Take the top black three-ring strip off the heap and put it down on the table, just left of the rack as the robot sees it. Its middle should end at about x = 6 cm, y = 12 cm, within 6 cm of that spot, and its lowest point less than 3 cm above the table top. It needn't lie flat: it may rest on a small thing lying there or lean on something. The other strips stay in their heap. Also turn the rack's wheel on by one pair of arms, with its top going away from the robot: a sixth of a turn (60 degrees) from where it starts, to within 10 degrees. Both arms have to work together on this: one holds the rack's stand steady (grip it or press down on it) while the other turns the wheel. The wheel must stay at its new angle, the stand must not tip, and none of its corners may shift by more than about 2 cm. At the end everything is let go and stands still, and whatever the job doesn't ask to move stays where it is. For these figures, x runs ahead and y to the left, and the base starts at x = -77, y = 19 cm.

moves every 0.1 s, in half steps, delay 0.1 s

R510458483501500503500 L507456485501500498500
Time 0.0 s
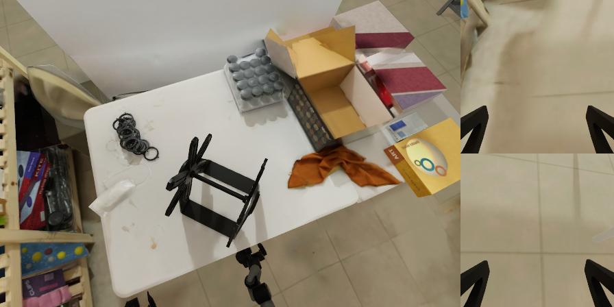C570 R524809242483565574589479540089e562758128 L395812182458567561590521539089e452758079

R520414465505502504500 L513414471502500496500
R525390459508502506500 L514388464
R528400453504504506500 L514398458501500498500
R527406449502504505500e517516453 L519404458500500496500
R527402451505502504500e510514458 L516402459502500496500
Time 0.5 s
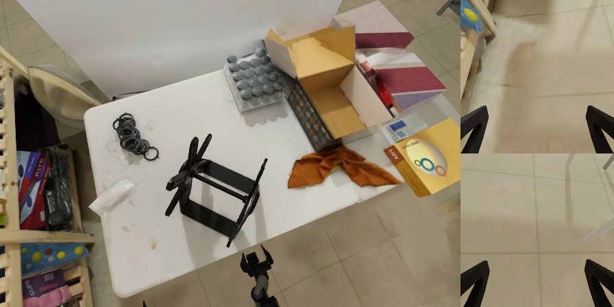C570 R530785233481561577591482536089e568760121 L399786175460566563590517540089e452759072

R522400451506502507500 L518396464502500496500e500502489
R520400450505502509500 L519398462502500495500
R516398455505502509500 L518396469502502495500
R514394458505500509500 L518390475504502495500
R511392476500496509495 L514382484504502495500
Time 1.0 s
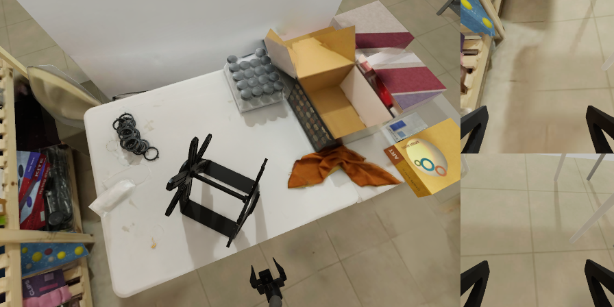C570 R534761222477556579593489535089e573759115 L403760166462567563590513541089e450757071

R517424486502500501495e578422522 L506424496
R509444491506504496500 L500466500
R504440491499498502500 L501446492500500500500
R506454487497498501500 L499456487
R507458494505504498500 L498468495
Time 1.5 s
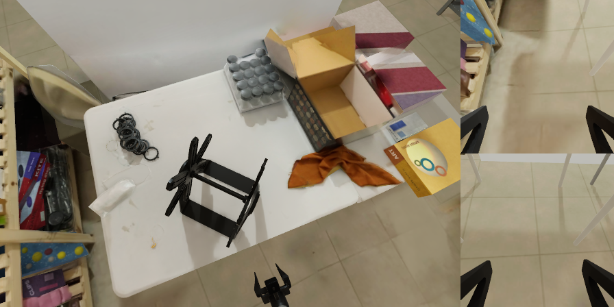C570 R538746220475555580593491535084e583747116 L404746165463566566591510541089e449749072

R495484487 L500486500
R501452492499500502493 L502452495499500497494
R502446496502502501493 L500452496498500499494
R500458496505504498500 L497470497
R499440497501500503500 L502440501501500498500
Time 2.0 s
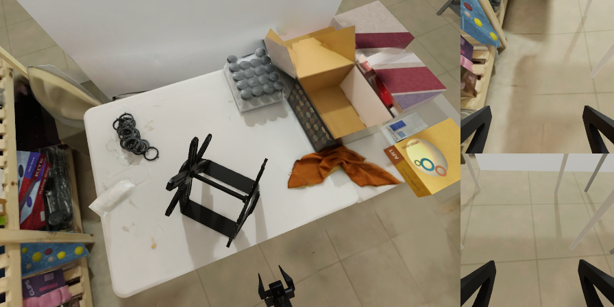C570 R537739219476552582594490533077e585736113 L404738165463564567591510540083e450738070

R503450493499500502500 L501454494
R502458495504504500500 L498468499
R497444497501498503494 L499440502501502498500
R501452492499500502494 L502454496
R500458496504504500500 L499468497
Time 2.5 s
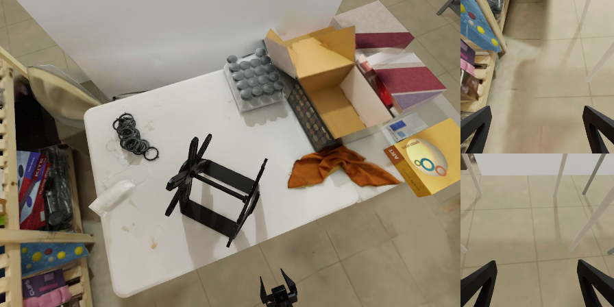C570 R539729219476551582594492532071e586725110 L403729164464566566591508541083e451728069

R495442498501498503500 L502440501503500499500
R502450495499502502500 L505456498
R502458496 L501472498e496448485
R496442498503498503493 L500440500501502498494e489442500
R502450495502502501493 L501456494497500497494
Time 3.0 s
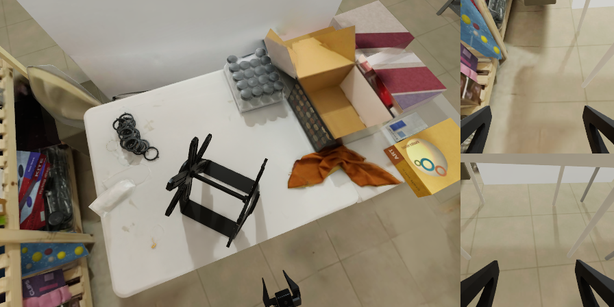C570 R538721218475550583594494532068e587714109 L404719165465565568591506541081e451717068

R500464491 L496470498
R495442496500498504500 L499440502503500499500
R502446495501502503500 L502454496
R502460495 L499472497
R498442499503500503494 L500440500501502498500
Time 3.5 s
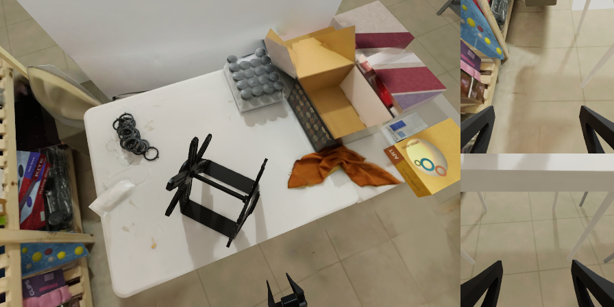C570 R539710217474548584595495532064e588703107 L403708165465563569591506542077e451707068

R502450496501502503494 L505454498
R499464493503504499500 L500470500
R499442497503500503500 L501440503501500498500
R502448495501502503500 L503454497
R503462493 L501470498
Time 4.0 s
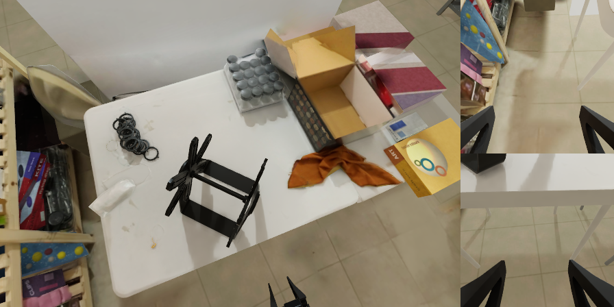C570 R540700217474546585595497531058e588694106 L403699164466565568591504542077e452697067

R497442497501498503493 L500440500501502498494
R502448495501502503493 L503458497500502496494e495444491
R501464494 L500472500
R497444497502500505500 L498440499
R501446492502504501500 L501458494
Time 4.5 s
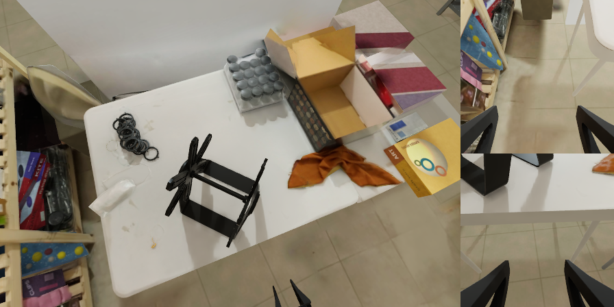C570 R539692216473545585595499531051e589683104 L403690165467564570591502541071e451686067

R504422502505500504494 L499424497501500498500
R497440492501502503494 L500438500
R502458490502506496500 L500464500
R499442493501502503500 L501438503501500498500
R500442489501504503500 L502454495
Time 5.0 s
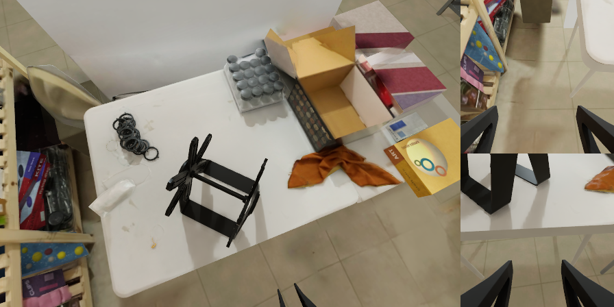C570 R540681215473543586595501530045e590672103 L403678164468564570591501541071e452676067

R502458496 L497468497
R495486491 L500486500
R500494496 L503504497
R500498496 L503508499
L503506499
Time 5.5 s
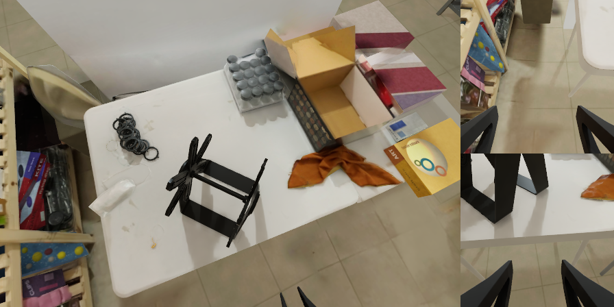C570 R540675216474541587596500529045e590666102 L403673164468563570591500542071e452669066

R500500496
hold
hold
hold
hold
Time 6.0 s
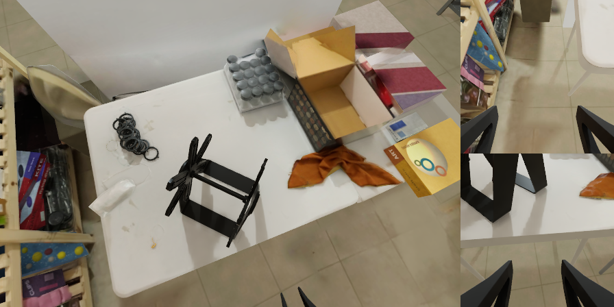C570 R540675215475542587596500528045e589666102 L403673164468564570591500541071e452669067

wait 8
B505501499
B510502497
B515503495
B518504495
B519504494
B519504494
B519504494
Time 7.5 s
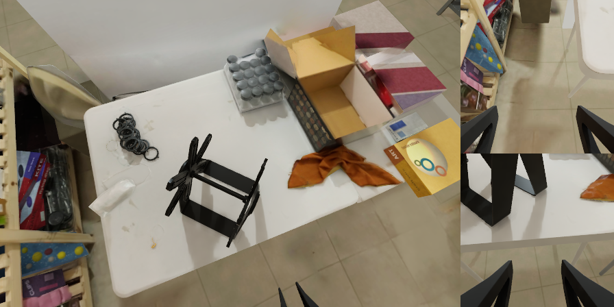C570 R539675219476542588596500527045e587666105 L402674170469564570592500540071e449669071

B519504494
B519504494
B519504494
B519504494
B519505494
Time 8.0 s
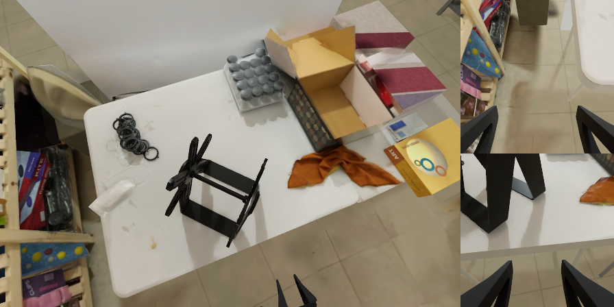C570 R538675224477542588597500525045e584666109 L400674177470564571592500539071e445669078

B519505494
B519505494
B519504494
B519504494
B519504494
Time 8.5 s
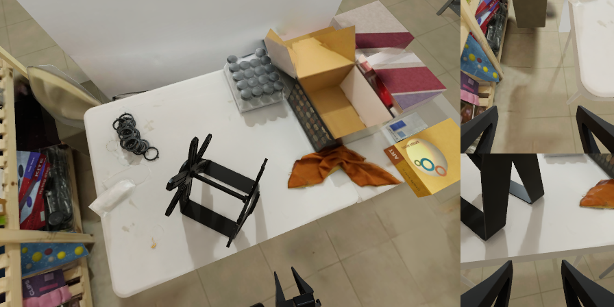C570 R537675228478542588597500524045e581666112 L398674183471564571593500537071e442669083

B519504494
B519504494
B519504494
B519505494
B519505494
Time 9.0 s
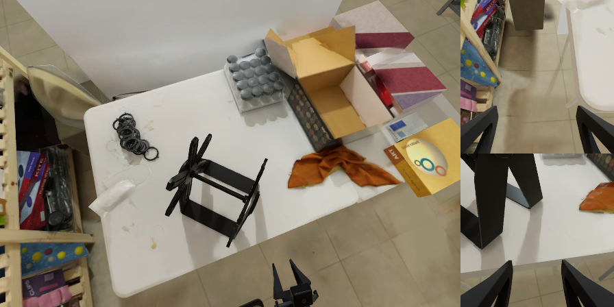C570 R536675233480542589598500522045e579666116 L396674190472564572593500536071e439669090

B519505494
B520504494
B520504493
B520504494
B519504494
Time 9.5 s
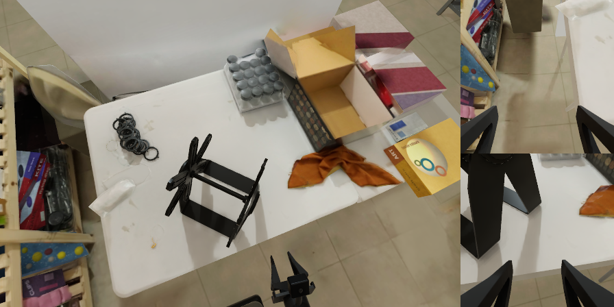C570 R535675238481542589598500520045e576666120 L395674198474564572594500534071e436669096

B519504494
B519504494
B519505494
B519505494
B519505494
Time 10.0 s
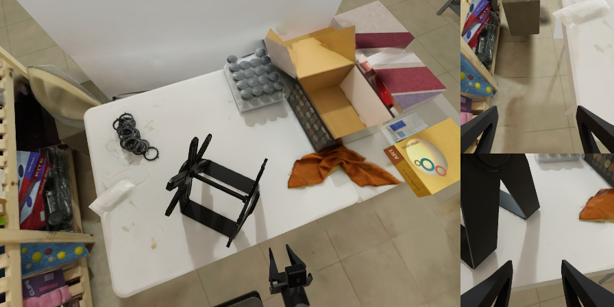C570 R534675243483542589598500519045e573666125 L393674205475564573595500533071e432669103

B519504494
B519504494
B519504494
B519504494
B519505493
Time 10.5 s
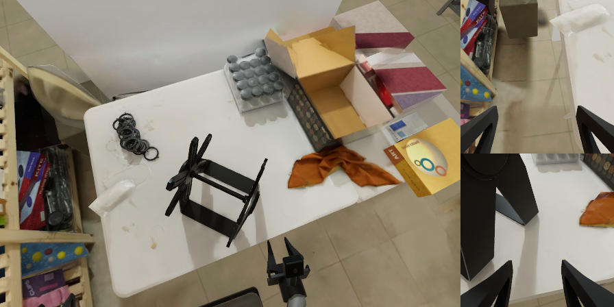C570 R534675247484542590598500517045e570666129 L392674212476564573595500531071e430669109

B519505494
B519505494
B519504494
B519504494
B519504494
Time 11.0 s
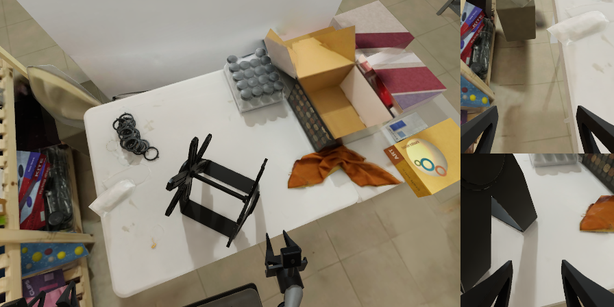C570 R533675252486542590599500516045e568666133 L391674219477564574596500529071e427669115

B519504494
B516505490
B513505486
B511506483
B509506481
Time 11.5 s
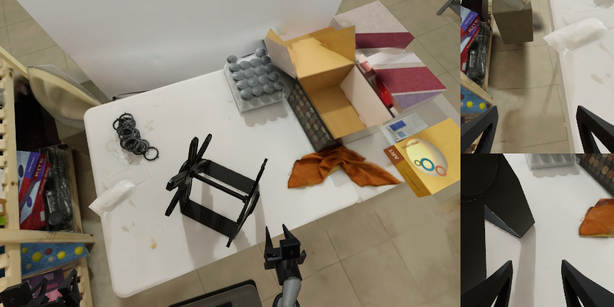C570 R534675255488542590599500513045e565666135 L391674226479564574596500527071e424669122

B509506481
B509506481
B509506481
B509505482
B508505482
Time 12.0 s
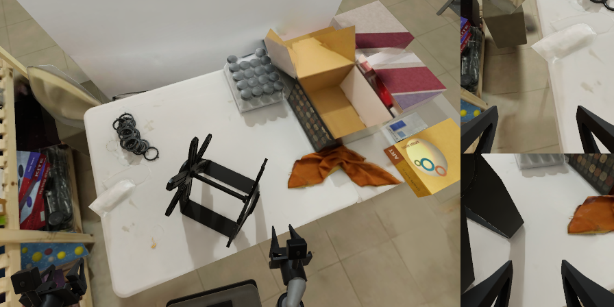C570 R539675255493542591600500507045e564666134 L394674234483564575598500521071e422669128

B508505482
B508506481
B508506481
B509506481
B509506481
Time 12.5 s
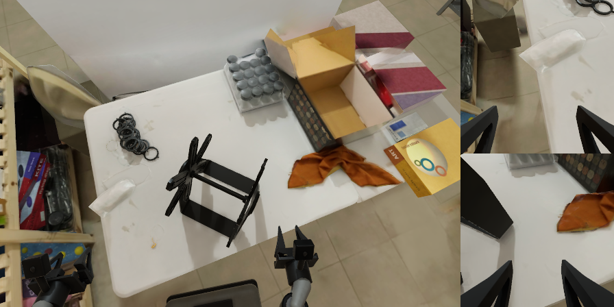C570 R543675255497542591600500503045e562666132 L398674240487564576599500517071e420669133

B509506482
B508506482
B508506482
B508506481
B508506481
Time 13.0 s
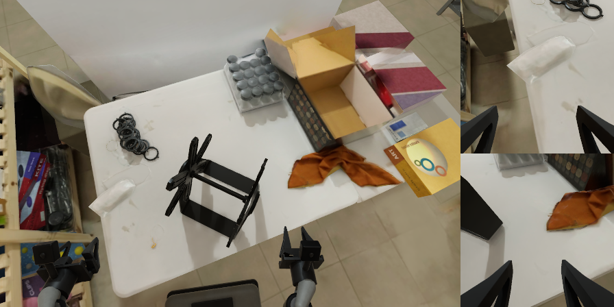C570 R548675254502542591600500497045e560666131 L402674247491564576599500512071e419669139

B509506481
B508505481
B509506482
B509506481
B509506482
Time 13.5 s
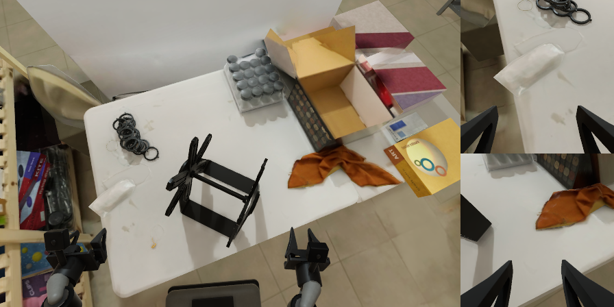C570 R552675254506542591600500493045e559666130 L406674253494564577600500507071e418669144

B508506481
B508506481
B508506481
B508506481
B508506482
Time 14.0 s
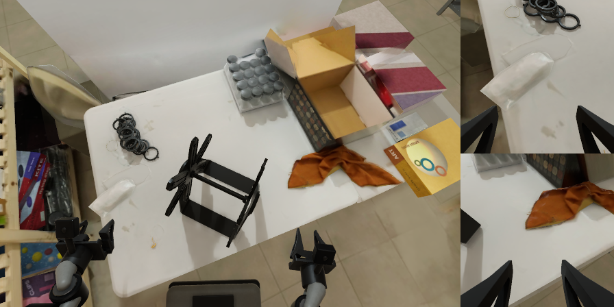C570 R556675252511542590599500488045e557666128 L410674260498564577600500502071e417669150

B508506482
B508506482
B508506481
B508506481
B509505481
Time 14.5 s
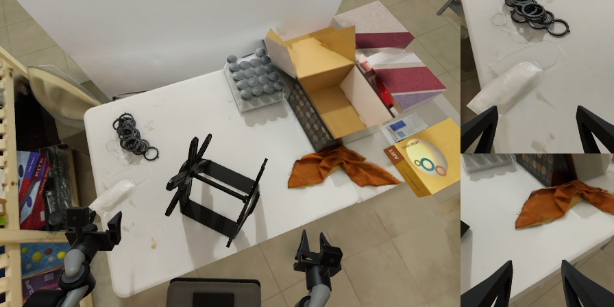C570 R561675251516542590599500483045e555666127 L415674265502564577600500497071e416669156

B509505482
B509506482
B508506482
B508506481
B508506481
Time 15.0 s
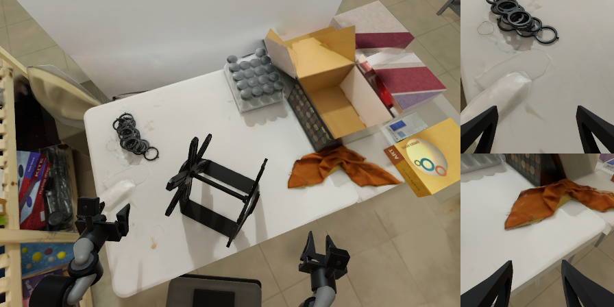C570 R565675250520542589598500478045e553666126 L420674271506564577600500492071e416669162

B508506481
B508506481
B508506482
B508506482
B508506481
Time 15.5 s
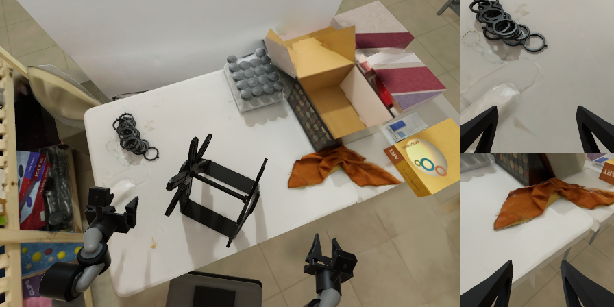C570 R569675248524542588596500473045e551666125 L426674277510564576599500487071e416669168

B508506481
B508506481
B508506481
B508506482
B508506482
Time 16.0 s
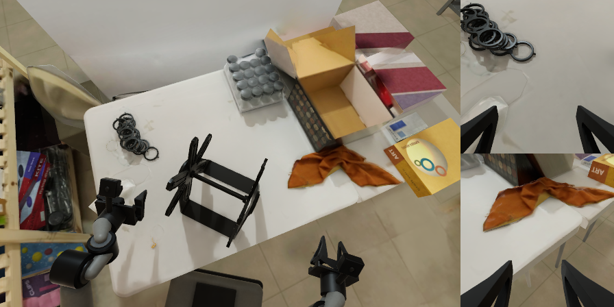C570 R573675246529542586595500468045e549666124 L431674282514564576598500482071e416669173

B508505482
B508505481
B506504487
B504503492
hold
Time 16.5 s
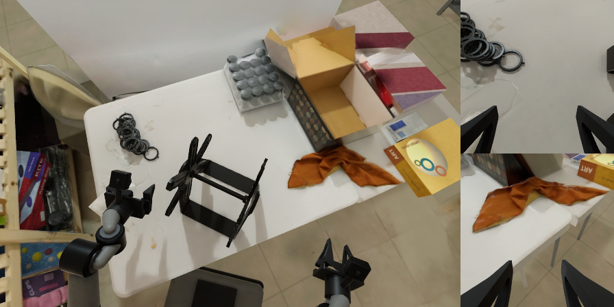C570 R576675244532542585593500464045e547666124 L436674286517564575598500478071e417669179

hold
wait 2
L485500526496488501500
L471502552492474502500
L466494567492466502500
L470488566494468501500
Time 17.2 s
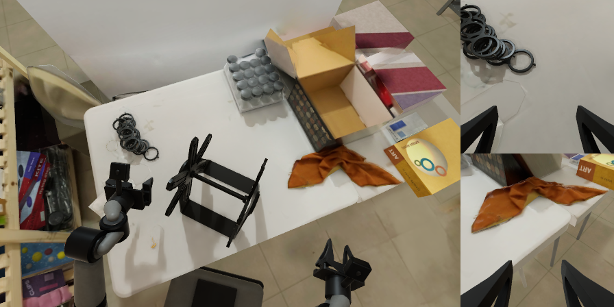C570 R576675244532542585593500464045e547666124 L431676294505567574600501492071e423668186

L470494564492468502500
L467494563492468502500e576470571
L468492565492468502500e580460572
L472492564494468499500
L476492565494468499500
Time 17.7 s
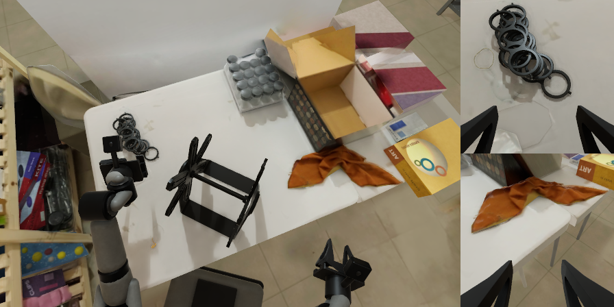C570 R577675244532542585593500464045e547666124 L422678309483573566598504520071e438660204

L470488566495468503500
L474488564495470503500
L480488554494474501500e552406566
L487486540496480501500e545416551
L505494530500492498500
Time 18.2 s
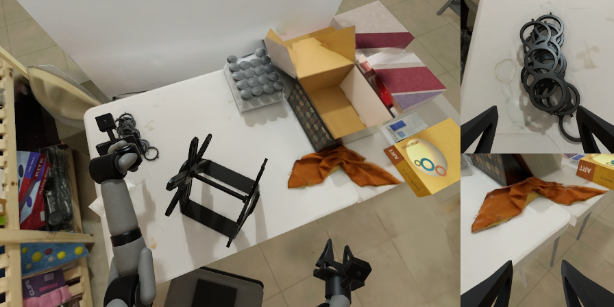C570 R577675244533542585593500464045e547666124 L412679321465577553589510545071e449644219

L509506522
L492516510500496500500
L491516506e513472511
L489510505e517468510
L503498514502498500500
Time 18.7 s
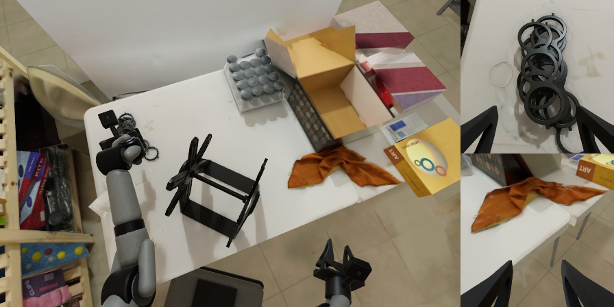C570 R577675244532542585593500464045e547666124 L412683325464577552588510547071e451636223

L514500515
L500506508
L495506505
L492500502e506476507
L494494501e510478506
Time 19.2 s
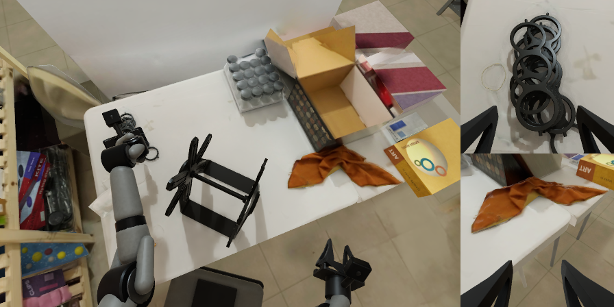C570 R577675244533542585593500464045e547666124 L412686326464577552588509547071e451632225

L503490503
L514492507
L507494504
hold
hold
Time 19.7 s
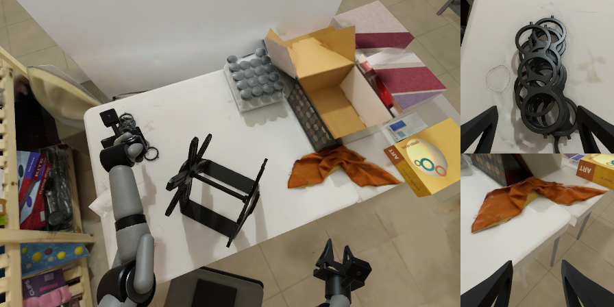C570 R577675244533542585593500464045e547666124 L412684327464577553588509547071e452630225

hold
hold
hold
hold
L500516502501498498500
L499532504503500495500
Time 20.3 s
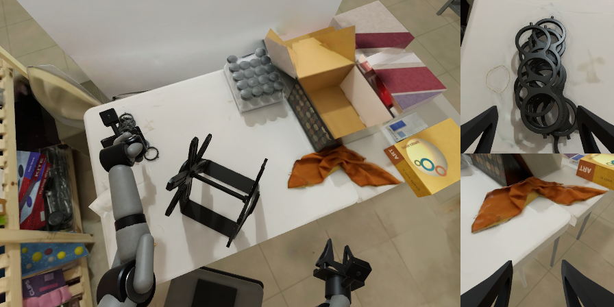C570 R577675244533542585593500464045e547666124 L413685327464577554588508547071e452630225

L500526500
L489520496
L496526499e491482506
L495528497e488478509
L498516499
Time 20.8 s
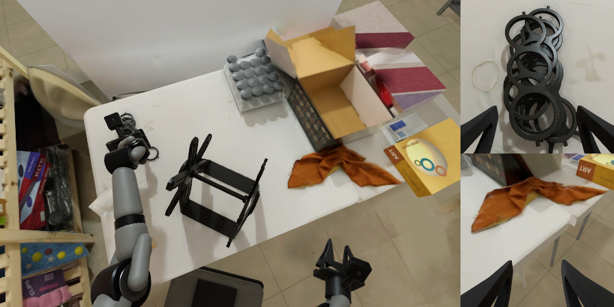C570 R577675244533542585593500464045e547666124 L414695326467578552588506547071e450628226

L497500507
L491500506
L496510499
L498514499
L496512499
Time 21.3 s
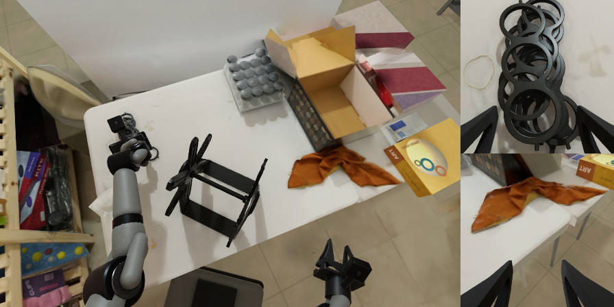C570 R577675244533542585593500464045e547666124 L414696327467577554588506547071e447626227

L493508497
L494500499e490492502
L494498499
L496496499
L492496500
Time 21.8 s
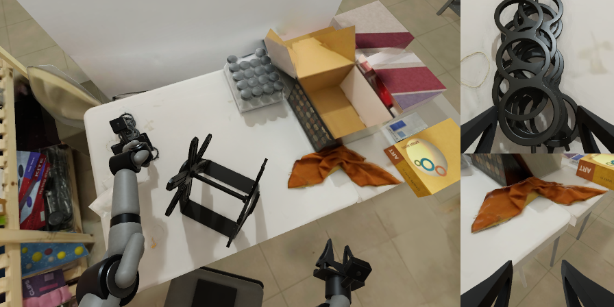C570 R577675244533542585593500464045e547666124 L414697327467577554588505547071e445625228

L496498499
hold
hold
L494500501
L488500503
L484496502
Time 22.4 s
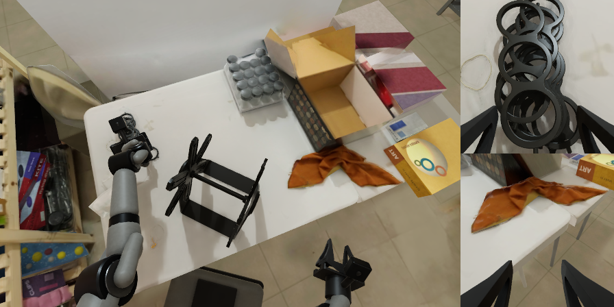C570 R577675244533542585593500464045e547666124 L413697328467577554589506546071e444625228

L488492501
L498496499
hold
hold
L507496503
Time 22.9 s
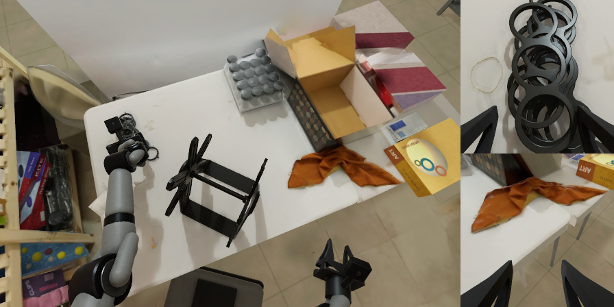C570 R577675244533542585593500464045e547666124 L411697327465577553588507547071e442625228

L503496503
L500496502
L500496502
hold
hold
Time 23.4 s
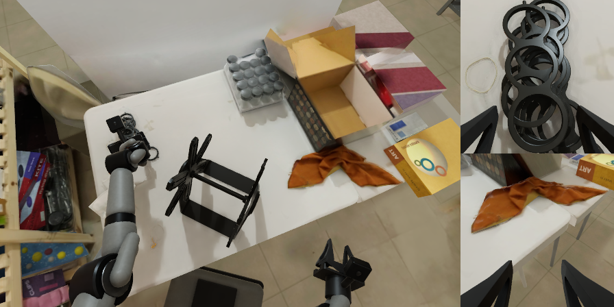C570 R577675244533542585593500464045e547666124 L412696328466577554588506547071e442624228

hold
L500504500
L500506500
L495506497500498500495
L492510492498498500495
L497508495498498500492
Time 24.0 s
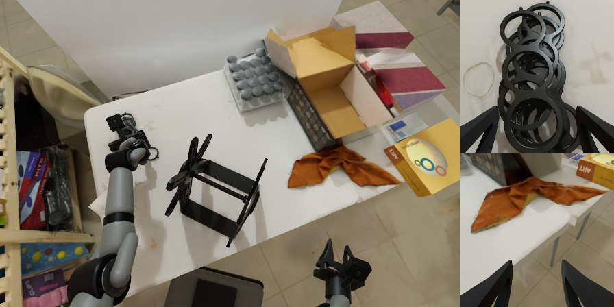C570 R577675244533542585593500464045e547666124 L412696329466577555588505546066e442625228

L499506496498498500492
L497506497498498500492
L497502497500498500492
L498500499500500500494
hold
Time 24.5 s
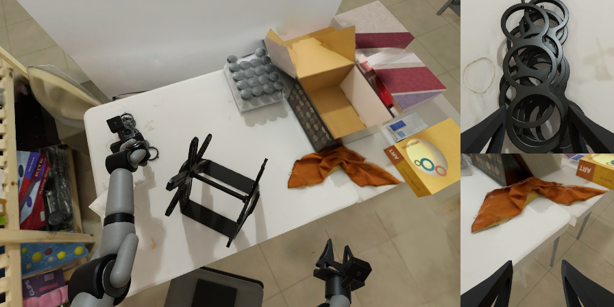C570 R577675244533542585593500464045e547666124 L412697328466577554588506547053e441625228

hold
hold
hold
L502500501500500500495
L502500500500500500495
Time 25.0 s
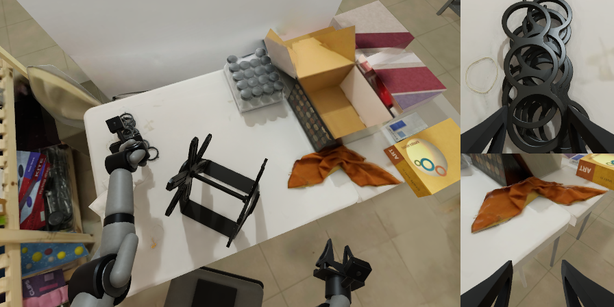C570 R577675244533542585593500464045e547666124 L412697328466577554588506547052e442625228

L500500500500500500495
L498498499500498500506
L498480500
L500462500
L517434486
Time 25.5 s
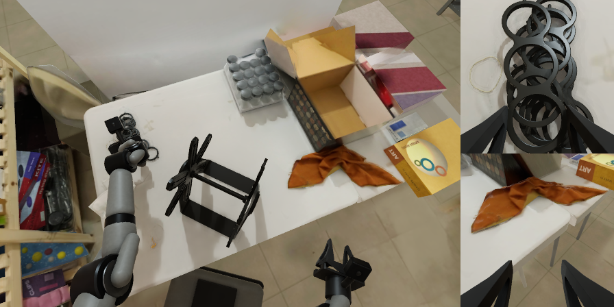C570 R577675244533542585593500464045e547666124 L409695327464577553587507549052e446626227

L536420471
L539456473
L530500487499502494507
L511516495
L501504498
